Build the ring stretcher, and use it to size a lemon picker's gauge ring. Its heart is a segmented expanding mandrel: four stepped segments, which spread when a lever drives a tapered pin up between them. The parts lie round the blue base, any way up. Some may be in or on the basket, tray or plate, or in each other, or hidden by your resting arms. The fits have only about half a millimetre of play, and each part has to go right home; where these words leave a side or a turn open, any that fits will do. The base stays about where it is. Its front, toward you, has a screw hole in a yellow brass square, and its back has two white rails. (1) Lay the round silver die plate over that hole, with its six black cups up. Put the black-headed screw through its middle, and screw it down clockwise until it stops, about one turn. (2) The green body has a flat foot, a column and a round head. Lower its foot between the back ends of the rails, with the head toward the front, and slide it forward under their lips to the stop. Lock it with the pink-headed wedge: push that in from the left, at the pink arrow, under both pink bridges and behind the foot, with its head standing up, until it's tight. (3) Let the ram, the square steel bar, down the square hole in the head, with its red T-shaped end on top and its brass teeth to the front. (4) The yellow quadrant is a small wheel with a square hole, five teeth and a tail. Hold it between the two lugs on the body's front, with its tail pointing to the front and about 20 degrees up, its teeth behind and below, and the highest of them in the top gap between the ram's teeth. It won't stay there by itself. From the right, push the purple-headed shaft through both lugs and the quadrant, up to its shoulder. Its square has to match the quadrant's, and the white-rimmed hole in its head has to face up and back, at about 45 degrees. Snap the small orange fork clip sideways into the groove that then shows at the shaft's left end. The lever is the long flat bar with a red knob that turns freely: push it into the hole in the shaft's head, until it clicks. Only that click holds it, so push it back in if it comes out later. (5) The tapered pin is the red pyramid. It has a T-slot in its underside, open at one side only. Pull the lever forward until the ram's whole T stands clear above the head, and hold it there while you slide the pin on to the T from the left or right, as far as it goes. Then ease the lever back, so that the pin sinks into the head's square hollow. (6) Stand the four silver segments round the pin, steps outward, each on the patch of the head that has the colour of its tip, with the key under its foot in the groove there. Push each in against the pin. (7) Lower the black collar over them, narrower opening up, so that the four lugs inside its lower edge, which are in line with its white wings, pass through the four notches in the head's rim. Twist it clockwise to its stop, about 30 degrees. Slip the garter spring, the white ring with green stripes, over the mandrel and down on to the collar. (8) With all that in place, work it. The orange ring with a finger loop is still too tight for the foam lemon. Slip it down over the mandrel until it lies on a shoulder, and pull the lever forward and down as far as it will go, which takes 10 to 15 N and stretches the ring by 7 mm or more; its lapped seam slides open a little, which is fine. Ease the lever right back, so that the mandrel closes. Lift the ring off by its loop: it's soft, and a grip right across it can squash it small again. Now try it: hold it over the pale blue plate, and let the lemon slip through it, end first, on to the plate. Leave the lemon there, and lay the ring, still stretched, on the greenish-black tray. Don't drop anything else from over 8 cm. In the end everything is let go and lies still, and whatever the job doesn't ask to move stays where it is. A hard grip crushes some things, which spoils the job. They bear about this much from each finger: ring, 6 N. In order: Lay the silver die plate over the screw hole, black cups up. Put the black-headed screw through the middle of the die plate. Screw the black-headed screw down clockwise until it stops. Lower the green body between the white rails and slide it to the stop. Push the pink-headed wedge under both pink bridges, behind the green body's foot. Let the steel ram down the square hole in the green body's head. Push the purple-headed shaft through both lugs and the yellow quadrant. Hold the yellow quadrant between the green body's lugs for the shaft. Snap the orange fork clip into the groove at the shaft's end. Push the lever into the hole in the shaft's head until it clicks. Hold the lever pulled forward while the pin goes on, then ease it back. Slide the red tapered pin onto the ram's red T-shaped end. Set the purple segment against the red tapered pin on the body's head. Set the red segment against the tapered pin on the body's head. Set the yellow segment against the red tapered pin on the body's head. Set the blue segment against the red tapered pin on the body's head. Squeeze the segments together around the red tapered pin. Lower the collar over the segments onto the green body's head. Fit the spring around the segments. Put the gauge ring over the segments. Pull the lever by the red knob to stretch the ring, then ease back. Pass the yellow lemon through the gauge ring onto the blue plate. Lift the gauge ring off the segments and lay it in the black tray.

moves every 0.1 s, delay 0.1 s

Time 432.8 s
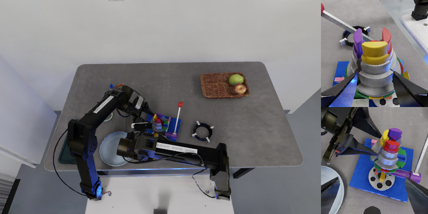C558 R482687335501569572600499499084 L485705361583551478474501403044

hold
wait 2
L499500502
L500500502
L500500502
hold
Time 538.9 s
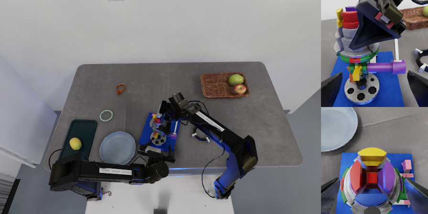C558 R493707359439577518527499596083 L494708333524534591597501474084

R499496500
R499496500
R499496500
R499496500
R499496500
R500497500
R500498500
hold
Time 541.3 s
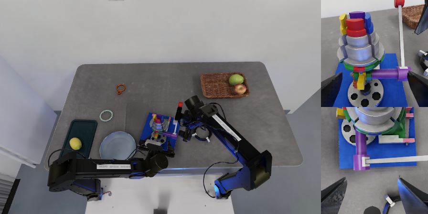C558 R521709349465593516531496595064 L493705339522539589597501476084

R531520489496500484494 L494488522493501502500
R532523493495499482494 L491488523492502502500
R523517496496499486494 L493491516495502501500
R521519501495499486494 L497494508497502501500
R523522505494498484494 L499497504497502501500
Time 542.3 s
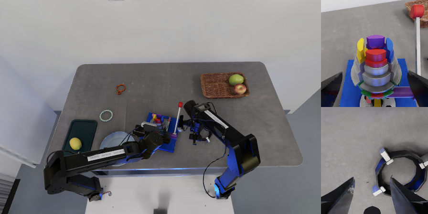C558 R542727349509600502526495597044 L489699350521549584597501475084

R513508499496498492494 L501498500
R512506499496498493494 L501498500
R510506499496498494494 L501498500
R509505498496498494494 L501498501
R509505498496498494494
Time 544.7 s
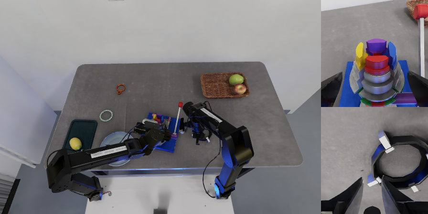C558 R549732350525597496521499598023 L490701355521550584597501475084

L504504509
L504503508
L504503508
L503503507
L503501505
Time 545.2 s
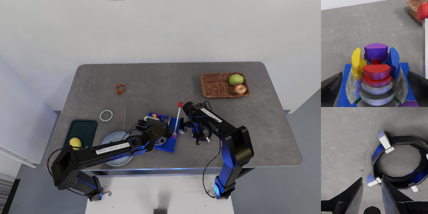C558 R549732350525597496521499598023 L491704359522551583597500475084

L503501505
L503502506
L502502505
L502501502
hold
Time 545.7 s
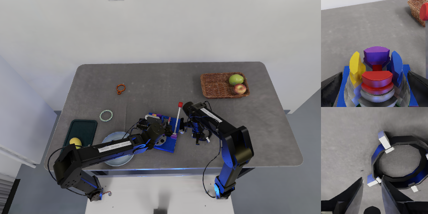C558 R549732350525597496521499598023 L492705361522551583597500475084

L501500500501500500495
L501500500501500500495
L501500500501499500494
L500500500500499500494
L500500501500499500494
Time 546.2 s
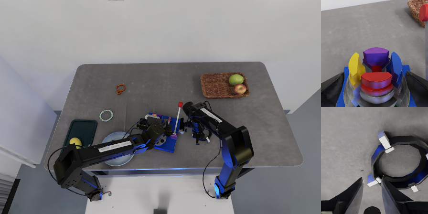C558 R549732350525597496521499598023 L492705361522550584597501475077

L500500500500500500494
L500501500500500500494
L500501499500500499494
L501501499500500499494
L501501499500500500494
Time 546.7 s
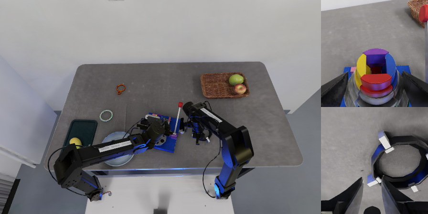C558 R549732350525597496521499598023 L492704361522550584597501475067

L501501499500500500494
L500501500500500500494
L500501500500500500494
L500501499500500500495
L500501499500500500495
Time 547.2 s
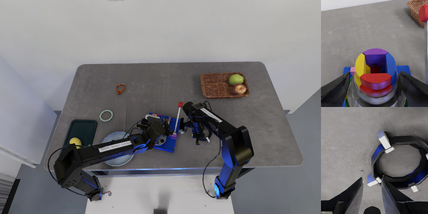C558 R549732350525597496521499598023 L492704361522550584597500475064

L500501499500500500507
hold
hold
hold
L500501500500499500520
L500501500500499500520
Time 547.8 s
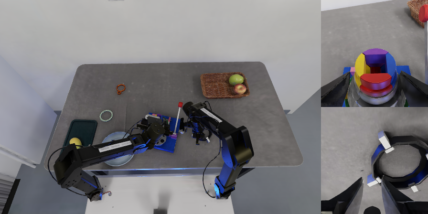C558 R549732350525597496521499598023 L492704361522550584597500475067

L499501501500499500513
hold
hold
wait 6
R503507500
R505514499
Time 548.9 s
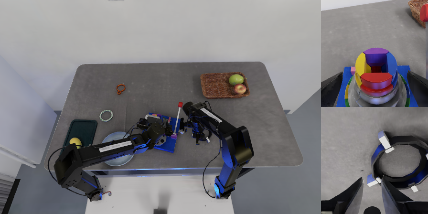C558 R549733350525597496521499598023 L492705361521550584597500475083

R506520499499500499500
R506522501
R506521501
R506519502
R504515502
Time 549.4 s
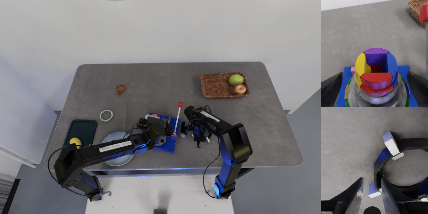C558 R552742349526596494521500598023 L492705361521550584597500475083

R503511502
R501506502
R501503501
R501501501501500500477
R501501500500500500477
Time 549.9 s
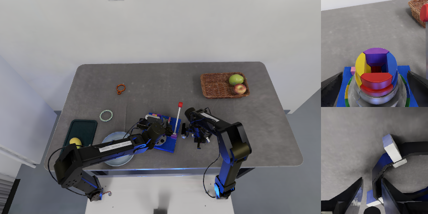C558 R552745349526596495521500598017 L492705361521550584597500475083

R501500501500500500489
hold
hold
hold
R500493500
R500486500
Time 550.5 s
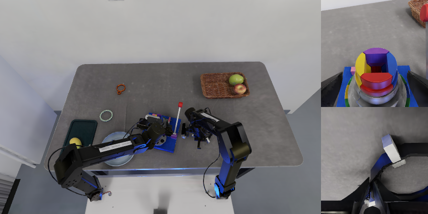C558 R552745349526596495520500598004 L492705361521550584597500475083

R500477500
R500471499
R500476498
R501484497
R500493498
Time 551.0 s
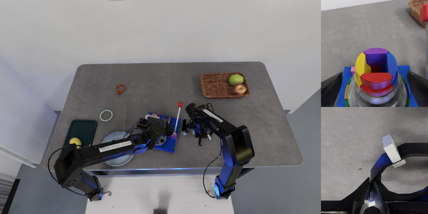C558 R552735350526596495521500598004 L492705361521550584597500475083

R500496499
R499498500
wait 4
R495495500503500504496 L499496493
R490491500506500508496 L498493487
R483486500509500513496 L495488478
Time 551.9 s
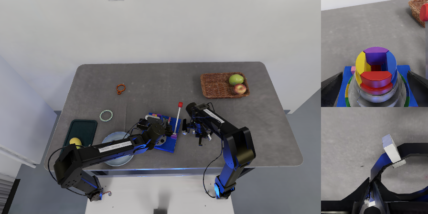C558 R552733349523597496521499598004 L492704360521550584597501475083

R478483501511500516496 L492487473
R476480501511499518496 L490489475499501499500
R476479501512499519496 L489492479498502498500
R476477500512498519496 L489497491495506494495
R475476499512497519496 L490500499493509490495
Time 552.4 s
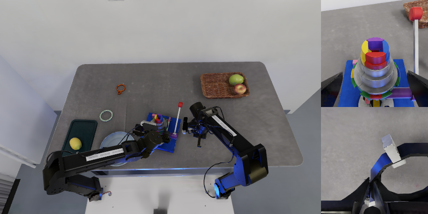C558 R543724348498599512521489597004 L489698350525550583596497473082

R475474498512496519496 L492499503493513487494
R476473497512496519496 L495496501494515485494
R476471496513495519496 L496491498497517485494
R477471495513494518496 L496488496499517485494
R478469494513494518496 L495485493502518486494
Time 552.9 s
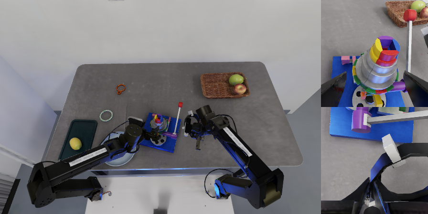C558 R533712345470591528520477595004 L483697351549550571587475458072

R478468492513493518496 L494484491504518486494
R478467491513492518496 L493482487507518487494
R479468491513492518496 L492480485508518487494
R475472499513491518496 L491479482510518488494
R470476506514491518496 L491480479511518489494
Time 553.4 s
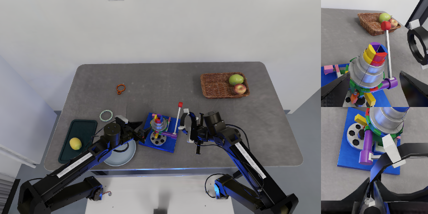C558 R525699340445574538517465592004 L478691347573533560568462437062

R465480514514490518496 L491482476513518491494
R463480517515490518496 L491483475514518492494
R463480515515490518496 L495486479516518493494
R464479512515489518496 L499489483516517494494
R466477507514489517496 L502494488517517495494
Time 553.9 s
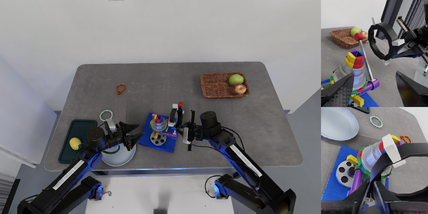C558 R510694344423551539513453587004 L473685339589512544545468417052

R467477504514488517496 L504496491518517495494
R470477498514488517496 L503499490518516496494
R472478495514488516496 L501499489518515497494
R475478491515487516496 L500499490514511498494
R478479488515487516496 L499499491510508499494
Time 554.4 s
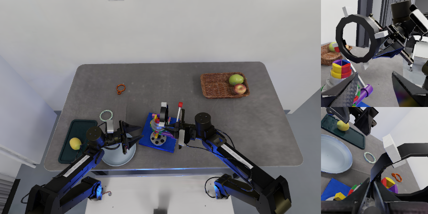C558 R497688343408526530510441580004 L474685336597500524524486404042

R482480484514487515496 L499499494506504499494
R485480483513488513496 L500499496503502500494
R490484487510491510496 L500499497501501500494
R493487489508493509496 L500500497501501500494
R495490489506494507496 L500500497501502500494
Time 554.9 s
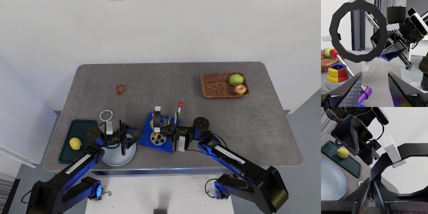C558 R490683337401505516508430571004 L474685335598497520520492402032

R496491490506495506496 L500500497501502500494
R497492491505496506496 L500500497500501500494
R497493492505496505496 L500499497501501500495
R498493494504497504496 L500500497
R499494494504497504496 L500500497
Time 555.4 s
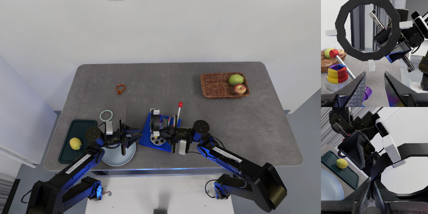C558 R488681333400498509508426566004 L474685335598497520520492402023

R499495493504497504496 L500500497
R499495495503497504496 L500500497
R499495497502499503496 L500500498
R500496499 L500500498
R500497500 L500500498
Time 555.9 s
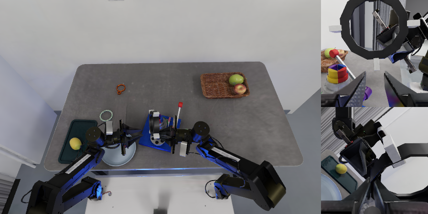C558 R487680331400494505507424564004 L474685335598497520520492402022

R501497501 L500500497
R501497501 L500500497
R501497501 L500500498
R501497501 L500501498
R501497501 L500500498
R500498501 L500500498
R500498501 L500500498
R500498501 L500500498
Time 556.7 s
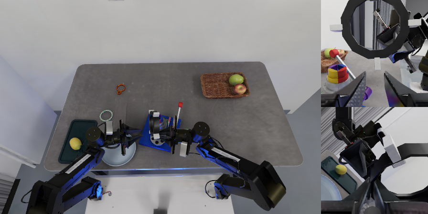C558 R487680330400494504508423564004 L474685335598497520520492402022

R501498500 L500500498
R501498500 L500500498
L500500498
R500498500 L500500498
R500498501 L500500498
R500498501
